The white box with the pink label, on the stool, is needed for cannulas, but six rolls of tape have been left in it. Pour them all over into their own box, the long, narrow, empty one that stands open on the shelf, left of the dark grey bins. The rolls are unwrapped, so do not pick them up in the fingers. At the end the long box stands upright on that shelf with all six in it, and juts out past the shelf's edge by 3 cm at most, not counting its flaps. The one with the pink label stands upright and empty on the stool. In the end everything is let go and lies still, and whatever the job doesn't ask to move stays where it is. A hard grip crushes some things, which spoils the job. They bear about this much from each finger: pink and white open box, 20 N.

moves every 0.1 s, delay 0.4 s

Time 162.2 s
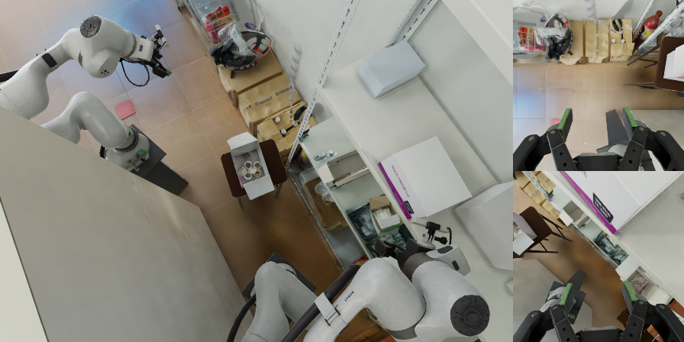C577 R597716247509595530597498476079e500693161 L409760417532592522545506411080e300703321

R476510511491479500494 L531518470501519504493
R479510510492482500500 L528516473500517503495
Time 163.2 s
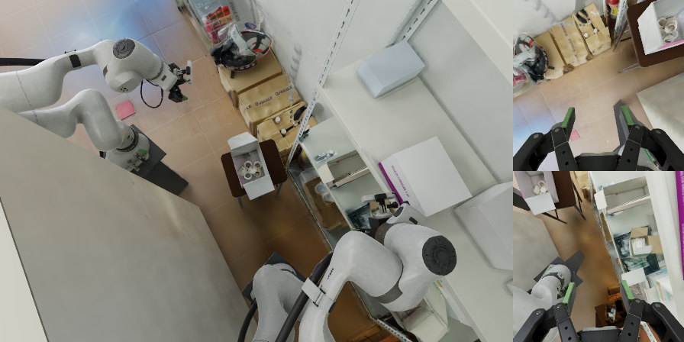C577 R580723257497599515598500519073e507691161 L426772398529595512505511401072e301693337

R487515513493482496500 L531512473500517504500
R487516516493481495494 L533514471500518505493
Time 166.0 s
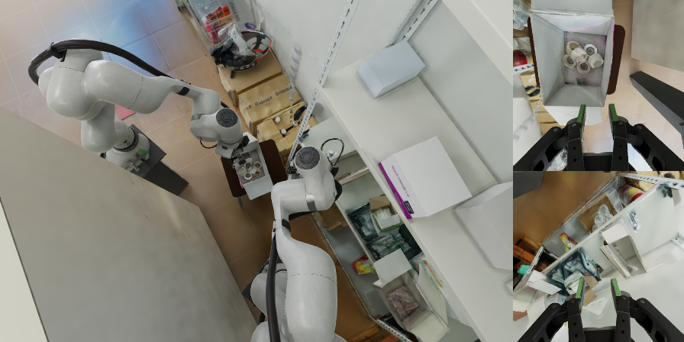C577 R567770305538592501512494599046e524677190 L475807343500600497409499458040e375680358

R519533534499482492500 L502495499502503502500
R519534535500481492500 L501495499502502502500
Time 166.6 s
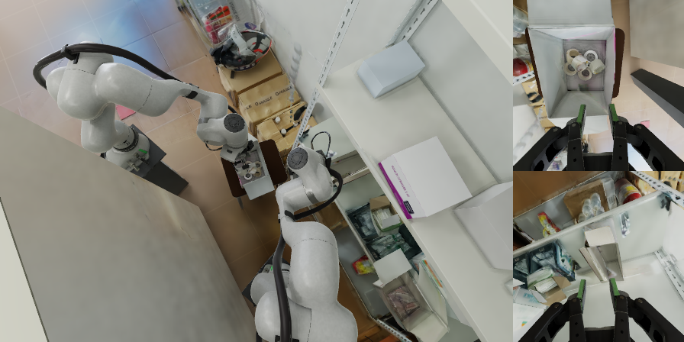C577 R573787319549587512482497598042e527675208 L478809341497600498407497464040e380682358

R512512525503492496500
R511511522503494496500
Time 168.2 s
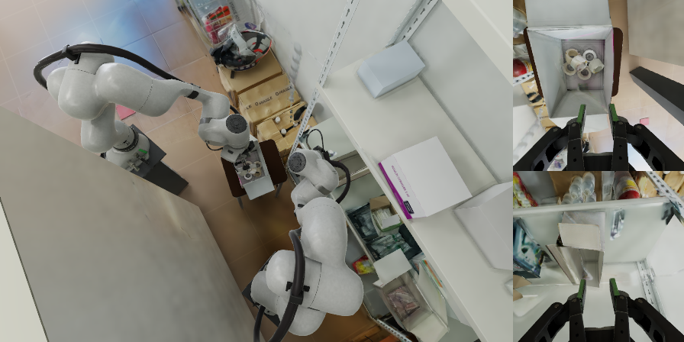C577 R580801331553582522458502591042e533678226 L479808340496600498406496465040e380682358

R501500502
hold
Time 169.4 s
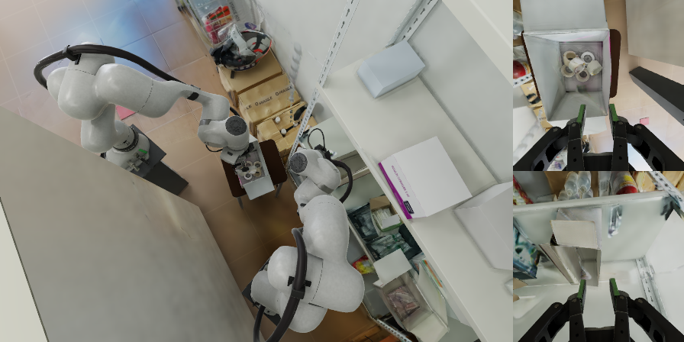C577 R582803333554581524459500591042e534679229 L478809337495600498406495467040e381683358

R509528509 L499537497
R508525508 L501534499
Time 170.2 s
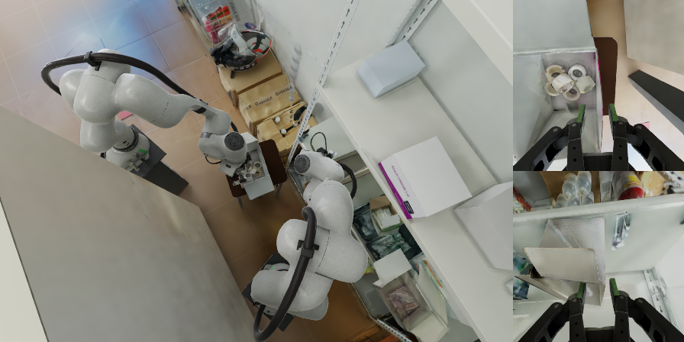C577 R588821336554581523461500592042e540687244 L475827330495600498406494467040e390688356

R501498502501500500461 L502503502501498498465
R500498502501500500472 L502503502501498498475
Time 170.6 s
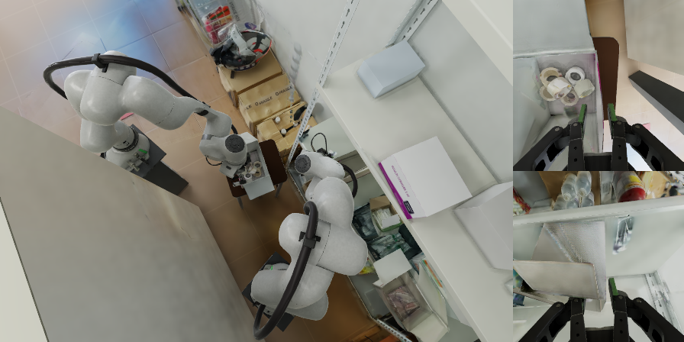C577 R589825337554581523461500592028e541689247 L474831330495600498406494468027e393689356

R500500499499500500495 L498503500
R500500499500500499495 L498503500
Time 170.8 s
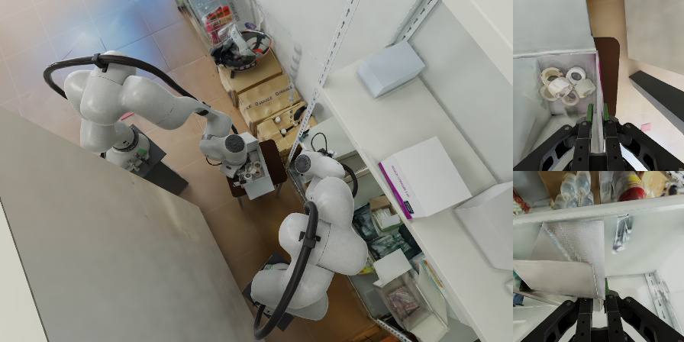C577 R589825337554581523461500592007e541689247 L475831330495600498406495467007e393689356

R500499499500500499495 L498503500
L498503500
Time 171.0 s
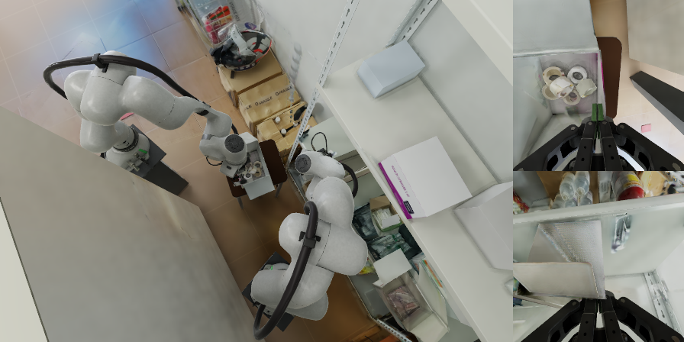C577 R589825337554581523461499592005e541689247 L475831330496600498406496467004e393689356

L498503500
L498503500
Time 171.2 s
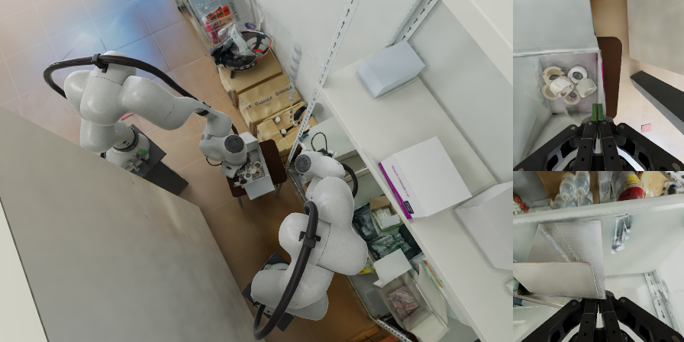C577 R589825337553581523461499592005e541689247 L475831330496600498406496466004e393689356

L498503500
L495496502
L492490504
L483480511499498500497
L474470518498497501497
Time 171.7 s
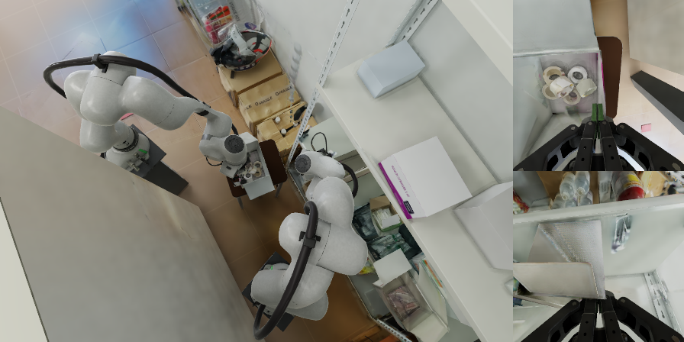C577 R589825337554581524461499592005e541689247 L475831330496600499406496466004e393689356

L474468519497496501497
L467465522495495503497
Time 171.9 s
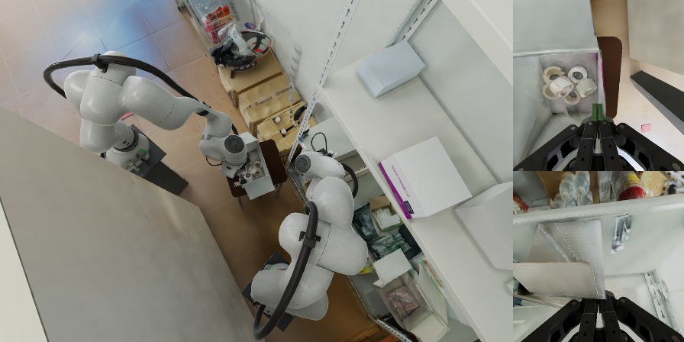C577 R589825337554581524461499592005e541689247 L475831330496600499406496466004e392689356

L461466524493493505497
L458468524492493506497
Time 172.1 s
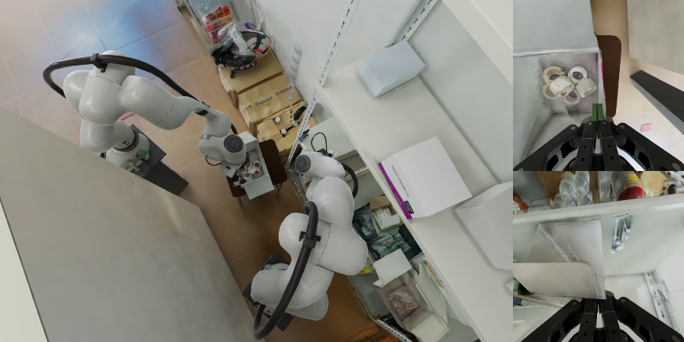C577 R589825337554581524461499592005e541689247 L474831331496600499406496465004e391688356

L457468525489490507497
L457467525487488508497
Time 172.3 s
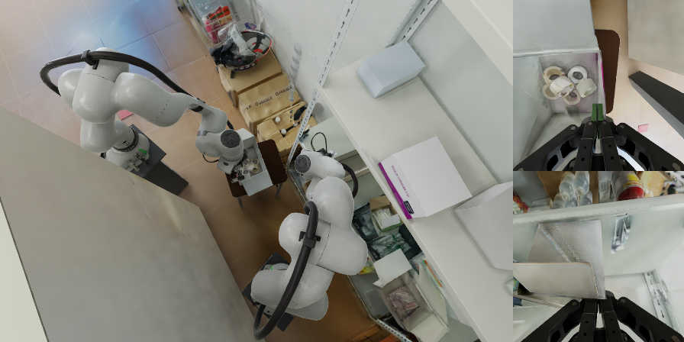C577 R589825337554581524461499592005e541689248 L471827335496600497408495462004e386685357

L466472518489490507497
L472469516488489507497
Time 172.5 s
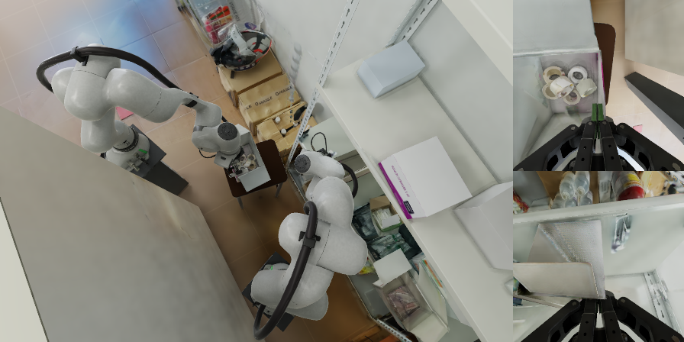C577 R589825337554581524461499592005e541689248 L467824338494600494409492458004e383683358

L477466512487487508497
L481461511484485509497
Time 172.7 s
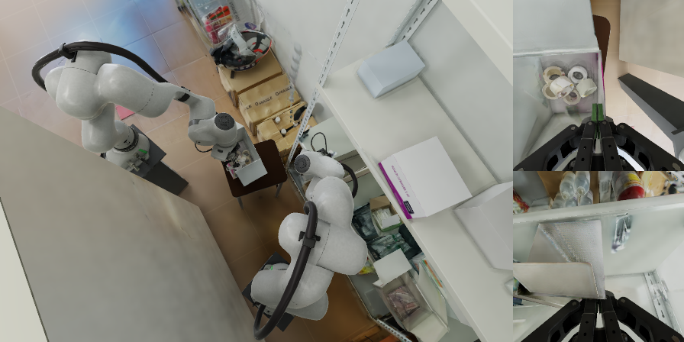C577 R589825337554581523461500592005e541689248 L462821343491599489413487453004e378681359

L485457511483484509497
L490454510482483509497
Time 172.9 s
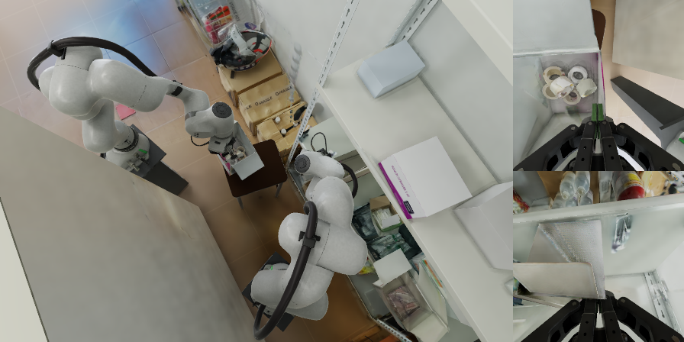C577 R589825337554581523461500592005e541689248 L457818347488598482418480447004e373679360

L495453508482483508497
L499453507482482508497
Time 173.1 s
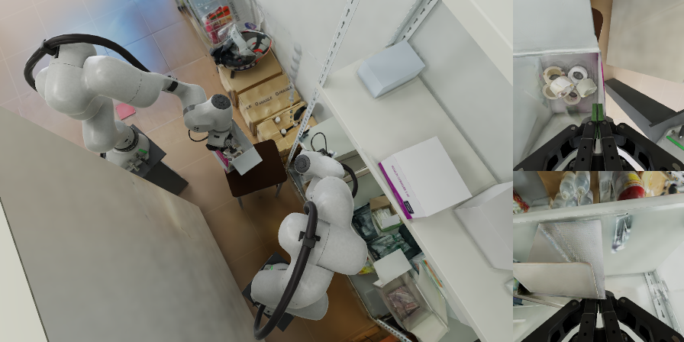C577 R589825337554581523461500592005e541689248 L455815349485596477422475443004e370679361

L501454506482482509497
L504453506481481509497
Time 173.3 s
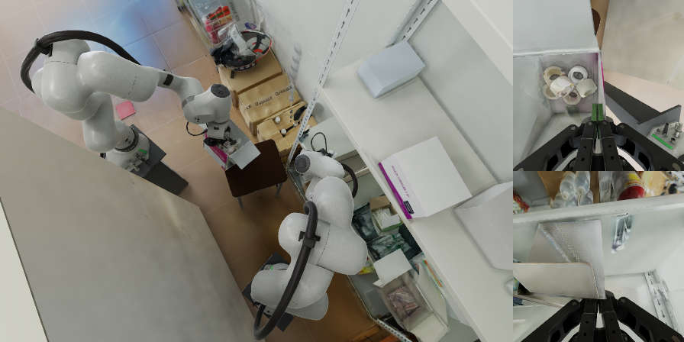C577 R589825337554581523461500592005e541689248 L452811352483594469430467437004e368678362

L506453506481481509497
L510453506481481509497
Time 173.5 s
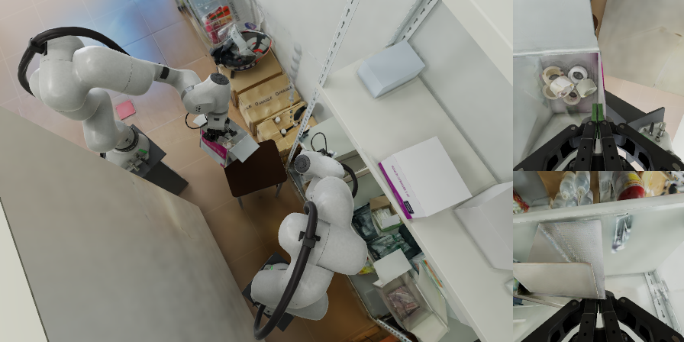C577 R589825337554581523461500592005e541689248 L451806354482590461437459434004e366677363

L514453507482481509497
R496497499 L519453508482481510497
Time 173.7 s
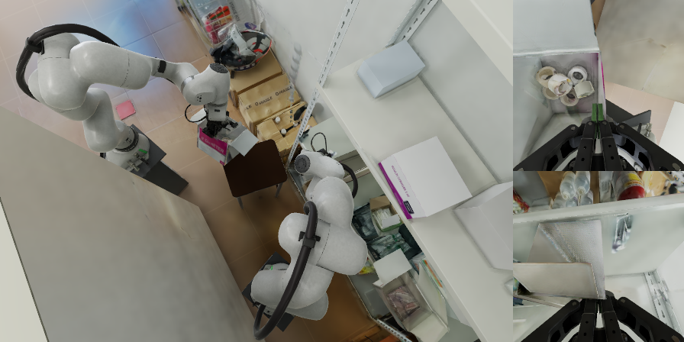C577 R589825337554581523461500592005e541689247 L450800357482585450448449431004e365677364

R492494497 L523454509481481510497
R481489492 L528455511481481510497
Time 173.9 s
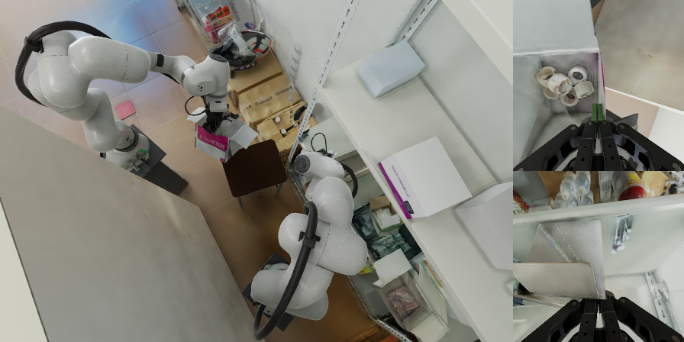C577 R589825337554581523461500592005e541689247 L450795359484580442458441431004e364677366

R471485487 L531456512481481509497
R474487488 L526466508485487506497
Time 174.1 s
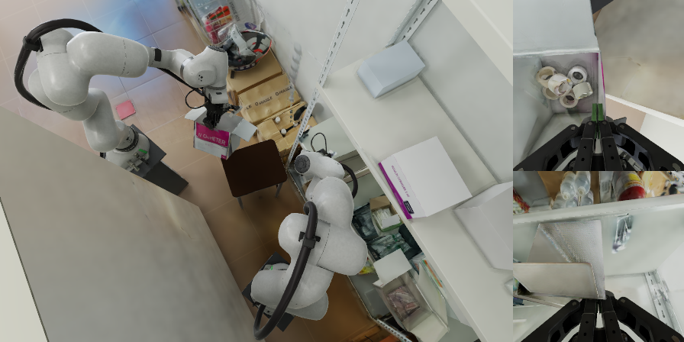C577 R589825337554581523461500592005e541689247 L451789361487575435468435431004e364677367

R472488486 L525470507487490505497
R474491486 L523472505488492504497
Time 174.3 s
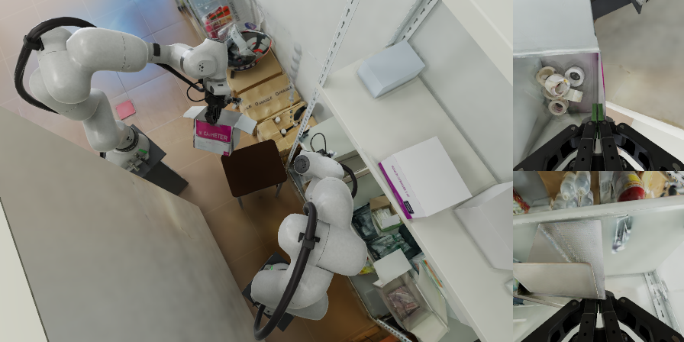C577 R588825336554581523461500592005e540688247 L453785362489571430477430433004e365678368

R475493486 L523472504488492504497
R477494488 L521473504489493503497
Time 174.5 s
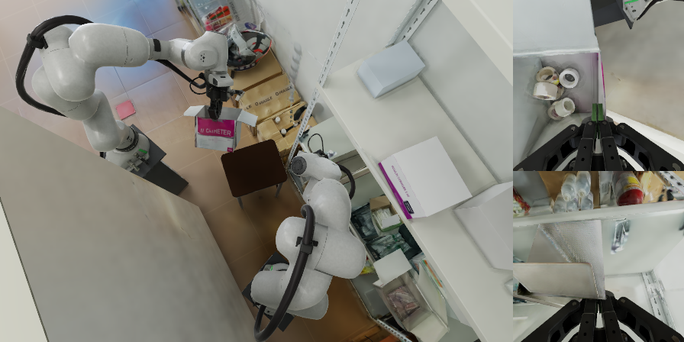C577 R583822335554580524459500591005e538686244 L457780365494564423488423437004e367678370

R481495490 L519475504490494502497
R484495492 L517477503491496501497
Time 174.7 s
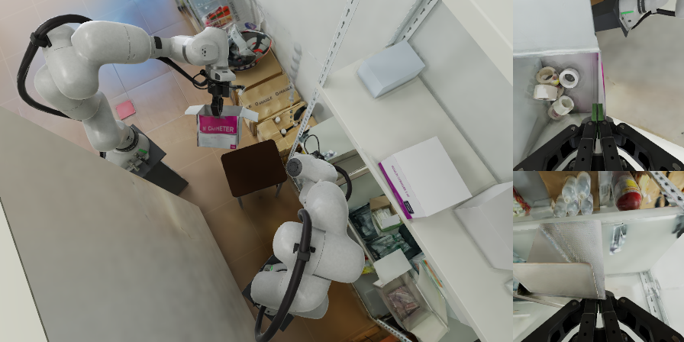C577 R580821334555580524459500591005e537685242 L459778366496562422492422438004e368679371

R487496494 L515478502492497501497
R488497495 L514479502493497500497
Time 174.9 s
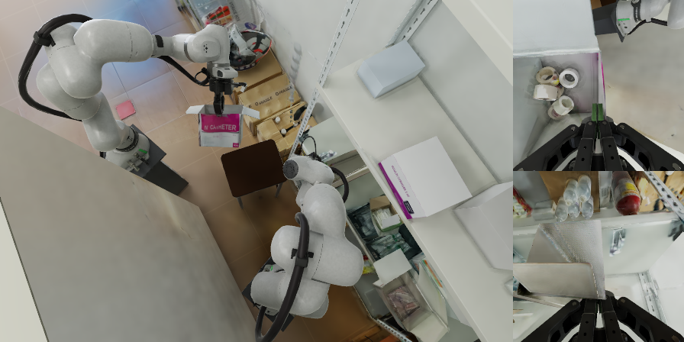C577 R577820332555580524459500591005e536684240 L461776367498559419497419441004e370679372

R488498496 L514479502493497500497
R488498496 L514479502492497500497
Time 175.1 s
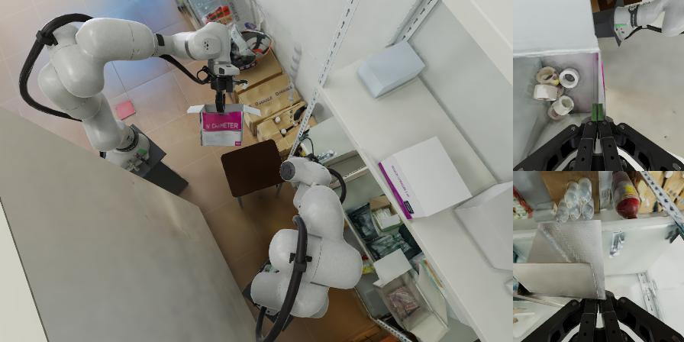C577 R574820330555580524459500591005e535683238 L463775368500557418501418443004e371680373

R488498497 L513479501492497500497
R491498498 L511481500493498499497
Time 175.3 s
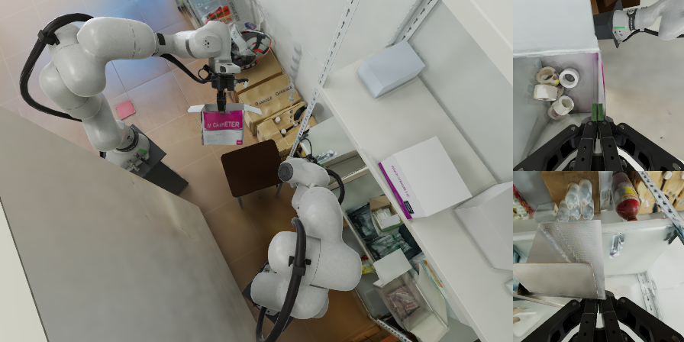C577 R573819329555580524459500591005e534682237 L464774369501556417503417444004e372680374

R494498499 L509483499494500499497
R496499500 L507483499495500498497
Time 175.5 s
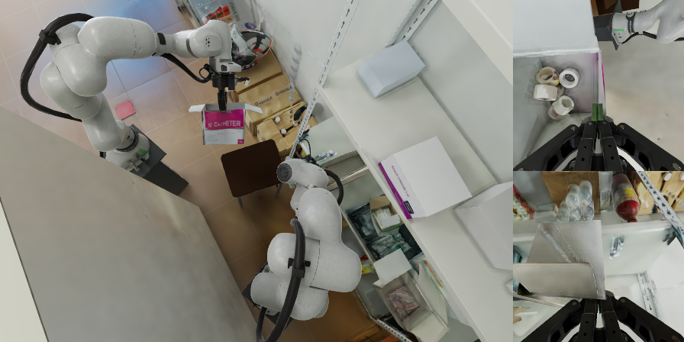C577 R571819328555580524459500591005e534682237 L465773369502555416505416445004e372680374

R496499500 L507483499495500498497
R497500501 L507484498495500498497
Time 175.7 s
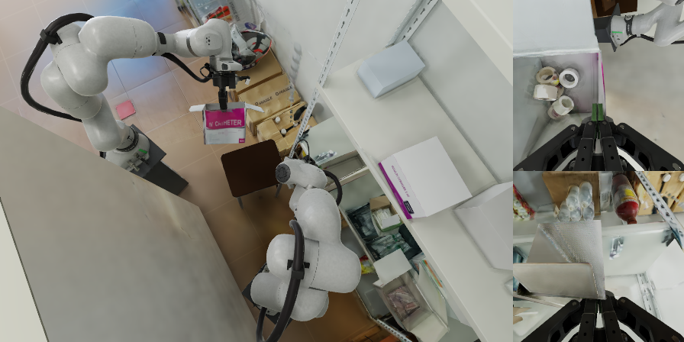C577 R570819328555580524459500591005e533682236 L466773370503554416506416447004e373681375

L506487499496500498497
L504492499
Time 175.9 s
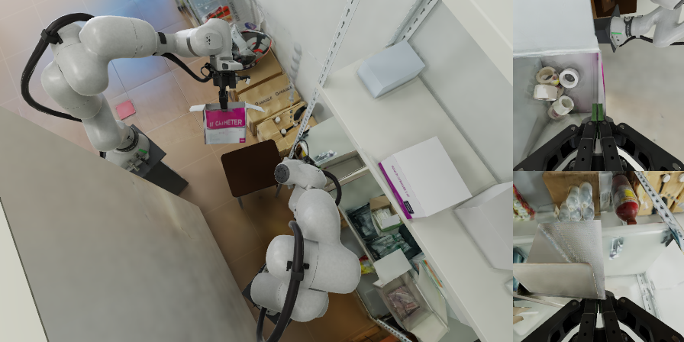C577 R570819328555580524460500591005e533682236 L466773370503554416506416447004e373681375

L502497499
hold
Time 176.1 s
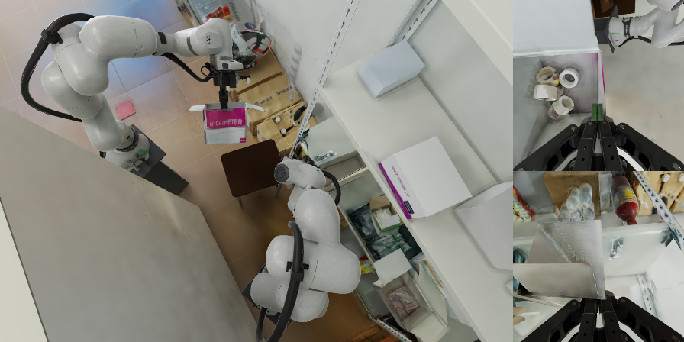C577 R569819328554580524461500592005e533682236 L467771369503552415506415448004e373681375

hold
hold
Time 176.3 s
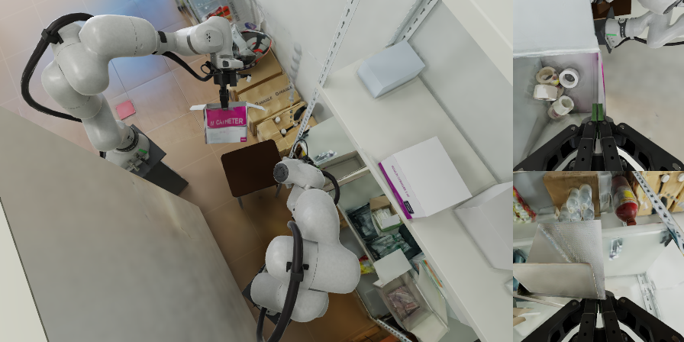C577 R568819328554581523461499592005e533682236 L468769369504550414505414450004e373681375

hold
hold
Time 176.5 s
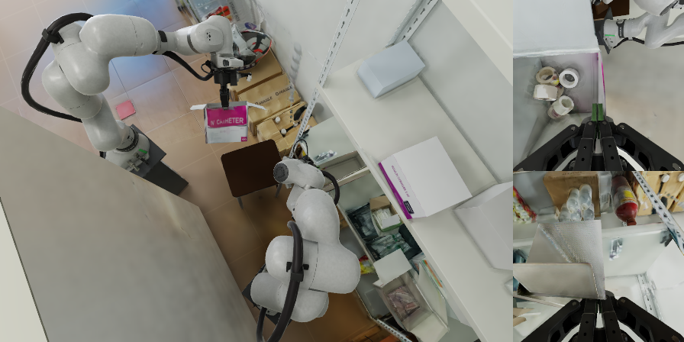C577 R569819328554581523461499592005e533682236 L468768369504550413505413450004e373681375

hold
hold
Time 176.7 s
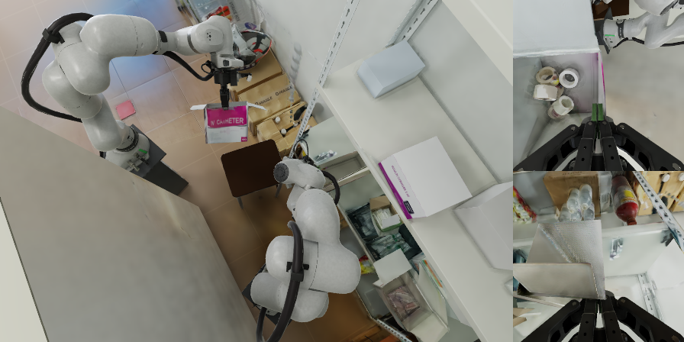C577 R569819328554581523462499592005e533682236 L468768369504550413505413451004e373681375

hold
hold
